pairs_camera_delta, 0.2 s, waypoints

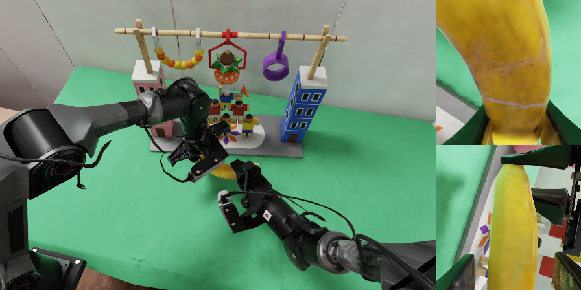R 49 66 657, -45 -47 76, -28 -73 -62, 52. L -38 33 731, 6 53 84, -80 53 -28, 28. Camera 724, 0 -51 -86

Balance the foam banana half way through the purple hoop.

R: position x=-2 y=-2 z=+4 rotation rx=+0.3 ry=-0.1 rz=+0.1 grip=+1 | L: position x=+0 y=+0 z=+0 grip=-28
